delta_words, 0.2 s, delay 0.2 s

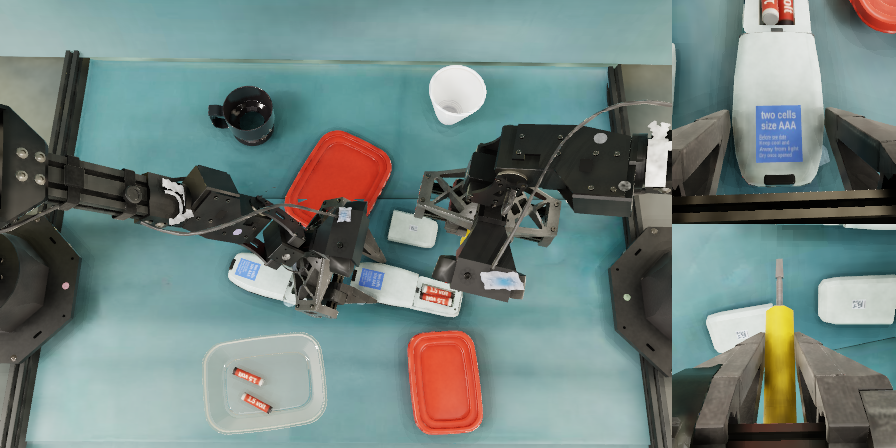R 167 711 204, 2 100 -6, -97 4 25, 16. L 52 800 163, 73 66 -19, -23 -2 -97, 53. Camera 835, 0 96 29, 100 0 0

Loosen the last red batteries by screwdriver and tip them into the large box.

R right 7 up 42 away 42 tipaway 1 tipleft 2 close 16 L left 35 up 40 near 17 tipnear 4 ccw 1 tipright 6 close 40
